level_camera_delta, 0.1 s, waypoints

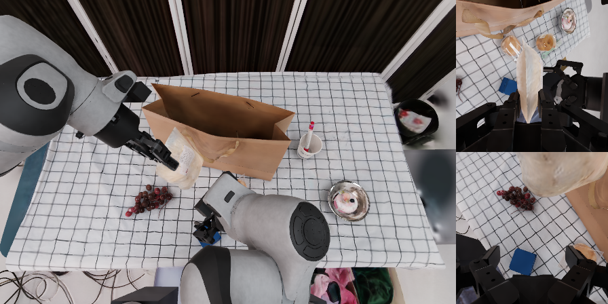R -41 609 96, -45 87 22, 60 11 79, 85. L -130 498 180, 54 81 -25, 71 -59 -38, 20. Camera 842, 0 93 38, 100 0 0

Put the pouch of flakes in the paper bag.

R494570469479521470501 L506471572499488510480
